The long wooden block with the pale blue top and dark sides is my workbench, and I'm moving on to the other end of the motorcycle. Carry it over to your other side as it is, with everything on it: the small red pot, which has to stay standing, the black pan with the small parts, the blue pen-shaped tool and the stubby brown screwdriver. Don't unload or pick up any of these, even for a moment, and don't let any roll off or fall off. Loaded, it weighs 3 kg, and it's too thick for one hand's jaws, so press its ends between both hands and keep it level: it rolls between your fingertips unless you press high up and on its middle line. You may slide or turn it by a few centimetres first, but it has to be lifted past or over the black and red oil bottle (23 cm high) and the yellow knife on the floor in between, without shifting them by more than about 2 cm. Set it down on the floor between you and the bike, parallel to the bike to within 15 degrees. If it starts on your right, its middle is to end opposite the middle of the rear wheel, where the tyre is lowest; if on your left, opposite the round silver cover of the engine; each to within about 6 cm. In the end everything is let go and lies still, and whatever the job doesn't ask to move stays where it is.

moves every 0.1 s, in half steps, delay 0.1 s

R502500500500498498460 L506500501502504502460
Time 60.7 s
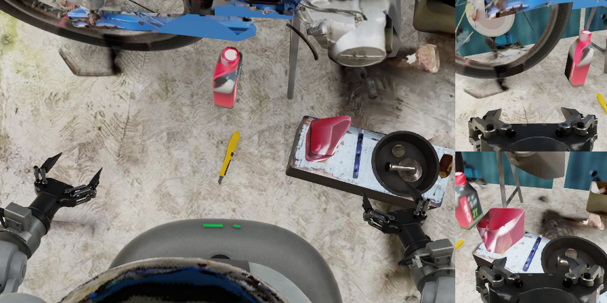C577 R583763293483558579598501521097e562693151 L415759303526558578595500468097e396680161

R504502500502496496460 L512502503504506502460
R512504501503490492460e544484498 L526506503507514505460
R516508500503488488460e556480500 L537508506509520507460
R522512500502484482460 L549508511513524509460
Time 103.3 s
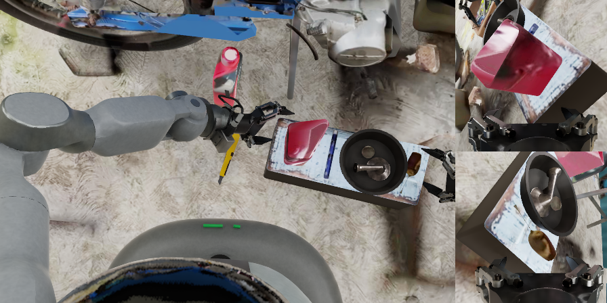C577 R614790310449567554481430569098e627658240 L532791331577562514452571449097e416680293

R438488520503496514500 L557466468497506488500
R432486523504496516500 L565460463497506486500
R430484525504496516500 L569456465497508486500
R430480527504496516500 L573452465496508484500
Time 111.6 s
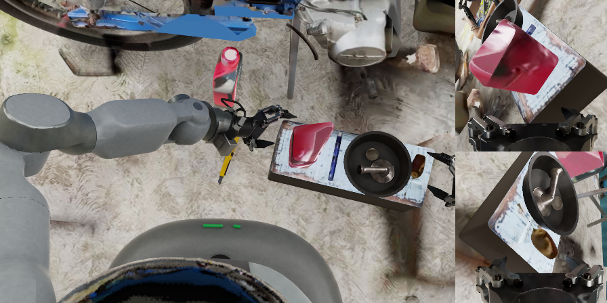C577 R617791308449567554481430569097e627659241 L533791329577562514452571448097e416681293

R498500504 L506496501
R498498504 L504496502
R494498505 L508496499
R491498507500500502500 L514494497
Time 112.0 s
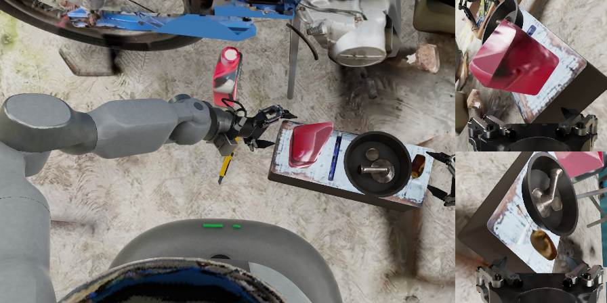C577 R617791308449567554481430569097e627659241 L533791329577562514452571448097e417681293

R487498507 L519492492502502498500
R483498510500500504500 L519490492
R483496510 L516492494
R483496508 L516492494
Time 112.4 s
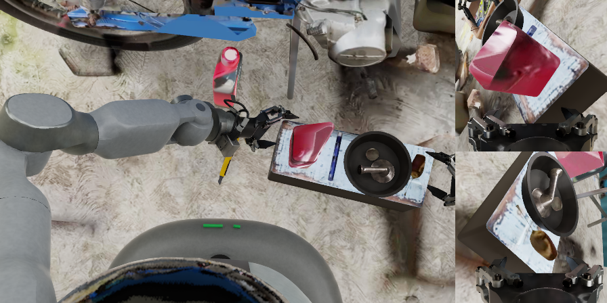C577 R616791308449567554481430569097e627659241 L534791329577562514452571449097e417681293

R483496508 L514492495
R483496508 L514492495
R483496508 L516492494
R483496508 L516492494
R485496508 L514492495
R485496508 L514492495
R485496508 L516492494
R485496508 L514492495
R485496508 L514492495
R485496508 L516492494
R485496508 L514492495
R485492512 L520484496500502496500
R486488518504500504500 L524478498499502494500
R485488516505500506500 L522478498501502494500
R485488516505500506500 L522480498501500494500
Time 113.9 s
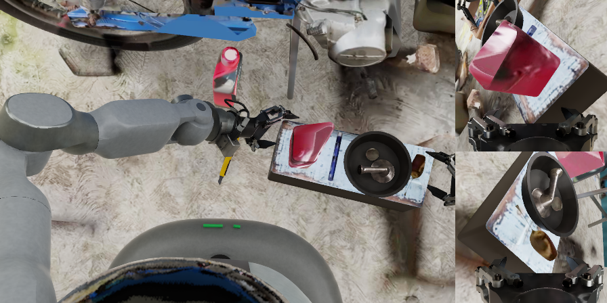C577 R616791308449567554481430569097e627659241 L534791329577562514452571449097e417681293

R485490516 L522480498499500494500
R485492516 L522480498499502494500
R485492516 L522482498499502494500
R485492516 L522482498501502494500
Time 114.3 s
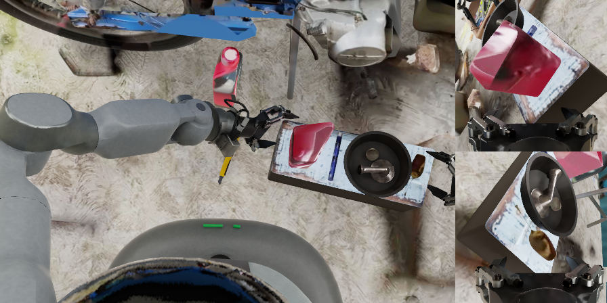C577 R616790308449567554482430569098e627659241 L534791329577562514452571449097e417681293

R485492516 L522482498
R485492516 L522482498
R485492516 L522482498
R485492516 L522482498
R485492516 L522482498
R485492516 L522482498
R485492516 L522482498
R468490519505500508500 L539474486499502492500
R448488523505498512500 L556464474497504488500
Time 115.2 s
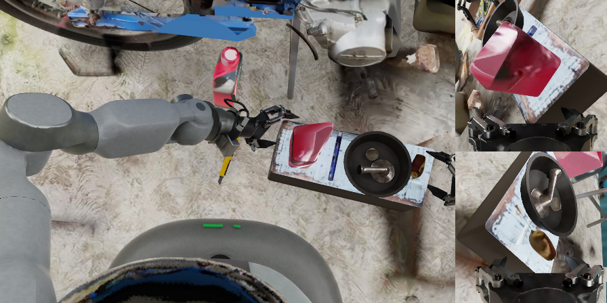C577 R616790309449567554482430569098e627659241 L534791329577562514452571449097e417681293

R439484528505498514500 L567454469496506484500
R427480533506498516500 L581444464496508482500
R427476533506498516500 L583438464496508480500
R425470536506498518500 L585432461496510478500
